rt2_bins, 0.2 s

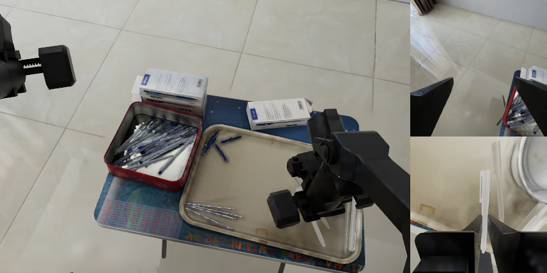R 258 -171 41, 0 0 -100, 41 -91 0, 5. L 329 365 273, 68 31 -66, 39 -92 -2, 86. Camera -31 -9 719, 54 9 -84, 17 -98 0

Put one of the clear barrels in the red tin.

0 127 128 129 128 128 128 255 128 128 128 128 128 128 0
